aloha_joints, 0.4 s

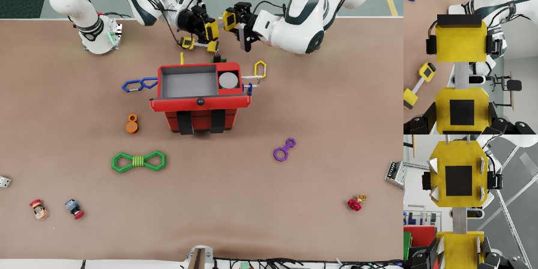R joints 98 13 -11 -147 -140 84 69, 211 54 342, 65 66 39, -38 -17 91, 62. L joints -46 -18 7 -149 -67 103 49, 149 116 329, -64 -66 -39, -37 -17 91, 71. Camera 863 31 1039, -33 -2 -94, -1 100 -2
[-0.802, -0.311, 0.123, -2.601, -1.163, 1.796, 0.847, 0.79, 1.706, 0.229, -0.194, -2.558, -2.446, 1.465, 1.211, 0.69]

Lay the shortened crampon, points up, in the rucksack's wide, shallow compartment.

[-0.798, -0.310, 0.124, -2.600, -1.162, 1.794, 0.859, 0.34, 1.717, 0.255, -0.179, -2.519, -2.416, 1.474, 1.192, 0.25]
